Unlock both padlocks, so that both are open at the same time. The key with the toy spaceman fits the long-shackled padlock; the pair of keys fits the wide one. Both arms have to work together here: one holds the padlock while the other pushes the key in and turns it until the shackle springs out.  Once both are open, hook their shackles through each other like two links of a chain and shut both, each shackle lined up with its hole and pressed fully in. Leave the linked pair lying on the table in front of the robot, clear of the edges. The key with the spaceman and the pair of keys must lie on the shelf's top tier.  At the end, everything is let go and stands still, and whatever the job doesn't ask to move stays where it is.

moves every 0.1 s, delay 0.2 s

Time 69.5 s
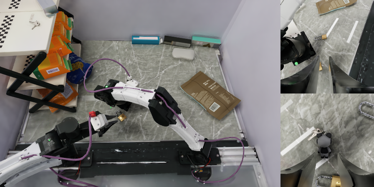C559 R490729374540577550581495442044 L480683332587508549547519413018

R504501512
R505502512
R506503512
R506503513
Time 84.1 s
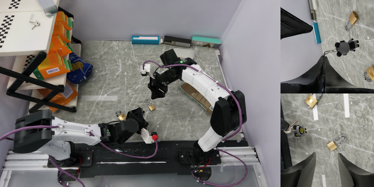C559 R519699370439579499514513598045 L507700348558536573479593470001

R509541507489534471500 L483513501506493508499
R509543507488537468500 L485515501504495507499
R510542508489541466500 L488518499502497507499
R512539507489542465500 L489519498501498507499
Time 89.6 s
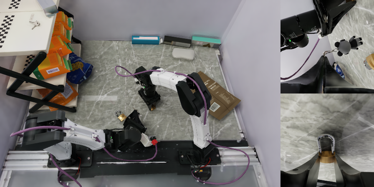C559 R522735371502600498585499553029 L502703348548534581472593477001

hold
R500491500
R500482500
R498472501499500501490
R495461502499499502490
R484452504497496507490
R476446503494494511490
R468446503490491515490
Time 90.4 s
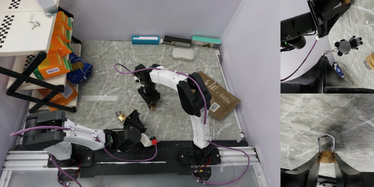C559 R521728372501600497585501553029 L502703348548534581472593477001

R464451500486488517490
R468465495484487515490 L500501500
R474473491483488513490 L500502500
R483479488485490510490 L500503500
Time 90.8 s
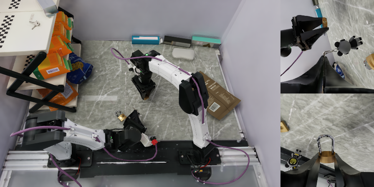C559 R508712377484598491580518558029 L502703348548534581472593477001

R487480490488492509490 L500503500
R494486490492494506490 L500503500
R498490492494495504490 L500503500
R500494494496496503490 L500503500
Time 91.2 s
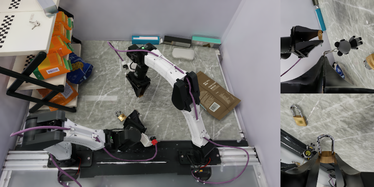C559 R503708375478595480574530560029 L502703348548534581472593478001

R500495497497497503490 L500503500
R499496499499498503490 L500503500
R499496499499498503490 L501503500
R499496500 L500502500
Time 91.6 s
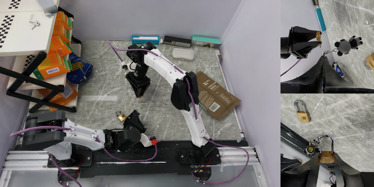C559 R503707374478595477573532561029 L502703348549533581473594478001

R499497501
R500498501
hold
hold
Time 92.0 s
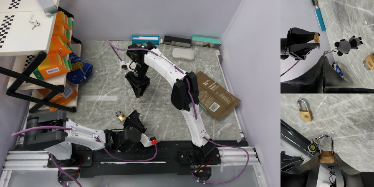C559 R502706374476594476571534562029 L502704348548534581473594478001

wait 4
L512498509
L521497516499501500499
L529496521
L526491518499501497500
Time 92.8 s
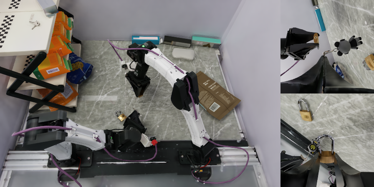C559 R503706374476594476571534562029 L503706349548535580470593477001

L525488515500502496499
L522489513500502496500
L522489515500502496500
L521489515500501496500
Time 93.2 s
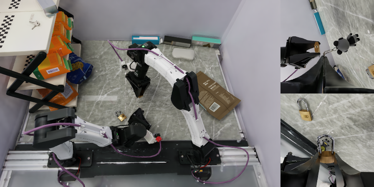C559 R503706374476594475571534561029 L508706353549537579469592476001

L519489513501501496500
L517489511501501496500
L514491511501501496500
L512491513501500496500
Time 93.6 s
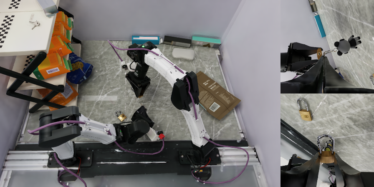C559 R503706374476594475571534561029 L512706356550537578469592476001

L512491514501500496500
L513490514501500496500
L512489510501500495500
L511489508501500495500
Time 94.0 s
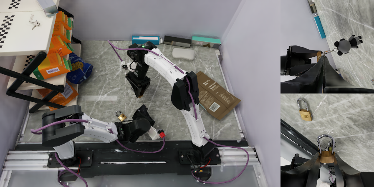C559 R503706374476594475571534561029 L513707358550538578468592476001

L510489506501500495500
L509489506501500496500
L509489507502499496500
L509489507502499496500
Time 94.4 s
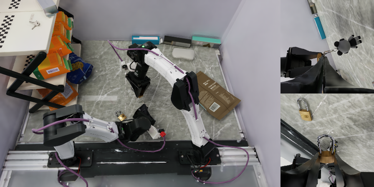C559 R503706374476594475571534561029 L513707358550538578469592476001

L507490506501499496500
L504493504
L501496502
hold
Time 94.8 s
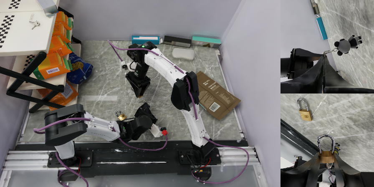C559 R503706374476594475571534561029 L515704360551535579472593476001

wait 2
R501500501501498500490 L498500502499499498500
R501500501501496501490 L497500504499498497500
R501500501501496501490 L495500506499497497500
R501500501501496501490 L494501507499497498500
L493502507499497498500
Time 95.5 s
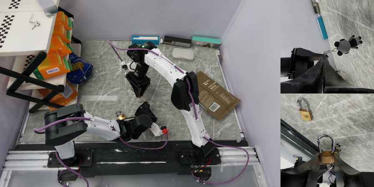C559 R503706374476594475570534562029 L515704361550535579473593476001

L493502507499497499500
L494502506499497499500
L494502505
L495502503500499501500
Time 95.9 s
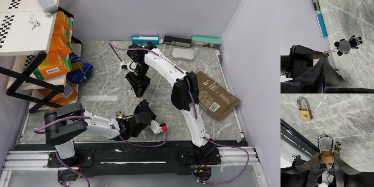C559 R503707374476594475569534564029 L513704364548534581474593476001

L496501503501499502500
L497501502501500504500
L496500502502500505500
L496500503503500505500
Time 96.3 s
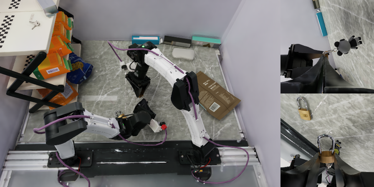C559 R503707374476594475568534565029 L513704365548534581474593476001

L496500504503500506500
L495500504501499503500
L493501505500497501500
L493501505500497500500
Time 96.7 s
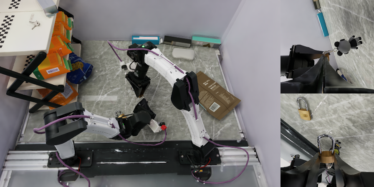C559 R503707374476594476568534565029 L513704365548535581471593477001

L493501504
L494501504
L494501503
L494501503
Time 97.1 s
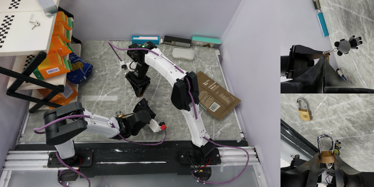C559 R503706375475594477568534565029 L512704365548535581471593477001

L494501503
L494501503
L494501503
L495502502
R501500498 L495502502
R501500498 L495501502
R501500498 L495501502
R501500498 L495502501
R502500497 L496501501
R502500497 L496502501
R502500497 L496501501
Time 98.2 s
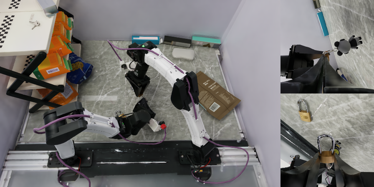C559 R502706375475594477568534565029 L512704366547534581472593477001

R502500497 L496501501
R502500497 L496501501
R502500497 L496501501
R502500497 L496501500
R502500497 L496501500
R502500497 L497501500
R502500497 L497501501
R502500497 L497501501
R502500497 L497501501
R502501498500499499490 L499502498499499500500
R503501498500497499490 L500502496
R503501498 L500502496498499498500
R503500498 L500503496497498497500
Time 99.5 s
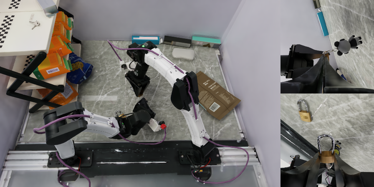C559 R502707375475594477568534565029 L512704366547534581473593476001

R503500498 L499503497496498496500
R502500498 L498504498496497495500
R503500498 L498503499498498498500
R500501502 L502501498499501500500
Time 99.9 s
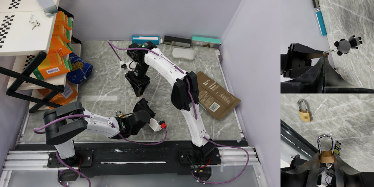C559 R503706374476594475568535565029 L511704366545534582477594474001

R499501506503498501490 L505501496501505506500
R499501506503499501490 L505500497504507510500
R498501505503501501490 L505500497503506509500
R498501505502503500490 L505501497501505506500
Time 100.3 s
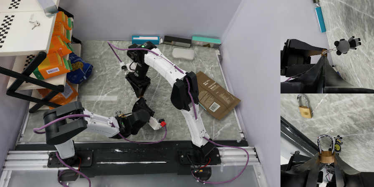C559 R503706373477594474567535565029 L510704367544534583477594474001

R498501504502503500490 L505500497500504503500
R498501504502503500490 L506500497500504502500
R498500504502503500490 L506499497500504502500
R499500504 L506499497500504502500
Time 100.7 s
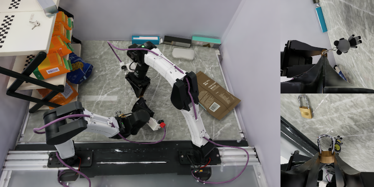C559 R503706373476593474567535565029 L510704367544534583474593475001

R499500504 L506500497500504502500
R499500504 L506499497500504502500
R499500503 L506499497500504501500
R499499503 L506498497500503500500
R499499503 L507497498500503499500
R499498504 L506496498500503498500
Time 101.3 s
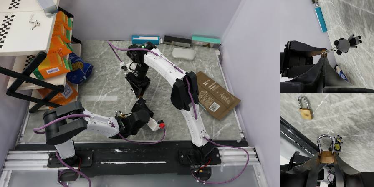C559 R503707373476593474569535563029 L509705366543536583471592475001

R499497504 L506496498500502498500
R499497504 L506496498500502498500
R499497503 L506496498500502498500
R499497503 L506496498500502498500
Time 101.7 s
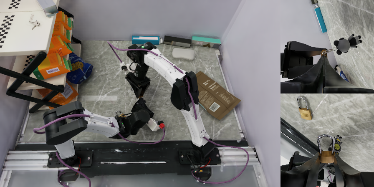C559 R503707373476594474569535563029 L510705366543536583470592476001

R499497503 L506496499500502498500
R500497502 L505496499500502498500
R499497502 L505496499
R499497502 L504496499
R498498502 L504497499
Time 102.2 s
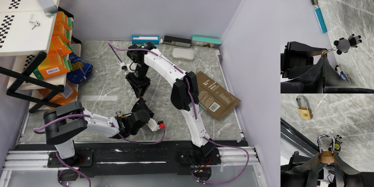C559 R503707373477594474570534563029 L510705366544536582470592476001

R498499502 L503497500
R498499502 L502498500
R498499501 L502498500
R498499501 L502498500
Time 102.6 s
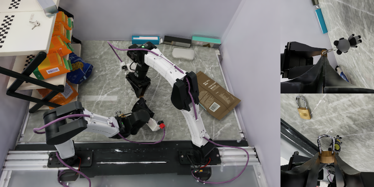C559 R504707373477594475570533563029 L510704367545535582471593476001

R498499501 L502498500
R497500501
R497501501
R498501501
R498501501
R498501501 L500500500501500499500
L500499501503501500500
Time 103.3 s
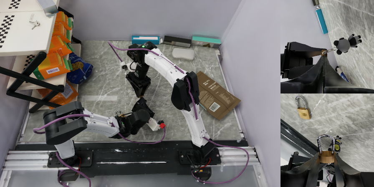C559 R503706374477594476569533564029 L511704367545535582471593476001

R500500498 L498499503504500500500
R500500498 L496499505505499501500
R500501498 L495499506504499501500
R500501498 L495499506504499500500
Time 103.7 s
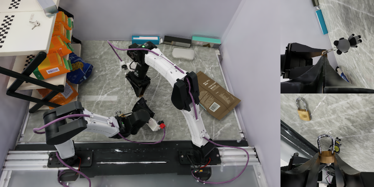C559 R503706374476594477569533565029 L511704366545536582470592477001

R500501498 L495500506503500499500
R499501497 L494500506503500498500
R499501497 L494500505501500498500
R499502496499499498490 L494500504499500498500
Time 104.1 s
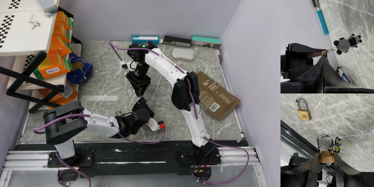C559 R504706375476594477569533564029 L511704367546535581469592477001

R499502496503499494490 L494500503495500502500
R500502496506500490490 L494499503490500505500
R502502498510500486490 L494500502487500510500
R503502499513501483490 L495500503485499513500
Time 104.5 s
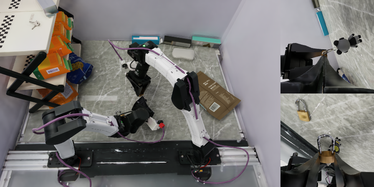C559 R503706375477595479569531565029 L510704367547539579467591475001

R503501499514501481490 L496499503485498514500
R504500498515501481490 L496499503485498515500
R503500498511502485490 L495499502490498511500
R503503498506502490490 L495502502494498507500
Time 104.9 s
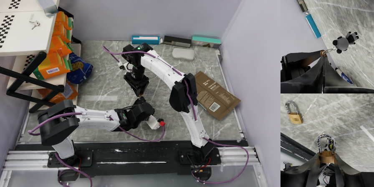C559 R503706375492599492572511569029 L511704367541556572456581462001

R503503499503502494490 L496502504498498503500
R504503500501502496490 L497501505
R504502499501502496490 L497501505
R503502499501502496490 L497502505
